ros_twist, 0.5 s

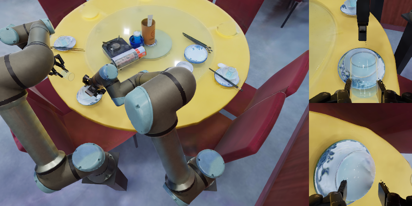R 418 373 116, 25 58 -78, 29 72 63, 50. L 482 532 161, -26 -66 -71, -93 38 0, 40. Camera -181 -21 979, 52 2 -86, 5 -100 1

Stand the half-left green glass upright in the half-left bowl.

right_twist: {linear: {x: 0.060, y: 0.129, z: 0.152}, angular: {x: 0.19, y: -0.02, z: -0.03}}
right_gripper: {position: 0.088}
left_twist: {linear: {x: 0.000, y: 0.000, z: 0.000}, angular: {x: 0.00, y: 0.00, z: 0.00}}
left_gripper: {position: 0.000}
